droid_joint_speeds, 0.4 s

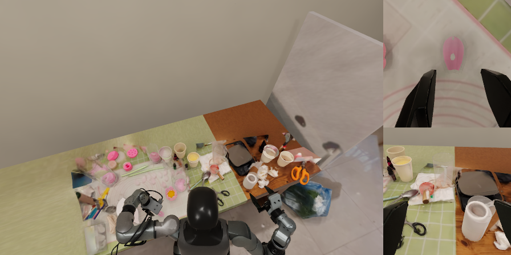R joints 10 -40 -90 -42 53 72 69, 176 -268 236, 87 42 -24, 43 -90 -2, 82. L joints -108 121 -124 -10 -15 -38 -70, 113 256 50, -19 -35 -92, -89 45 1, 45. Camera -110 37 1085, 62 3 -78, 4 -100 -1

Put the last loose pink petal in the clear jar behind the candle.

[0.00, 0.00, 0.00, 0.00, 0.00, 0.00, 0.00, 0.00, 0.04, -0.10, -0.13, -0.07, 0.17, 0.05, 0.27, 0.44]
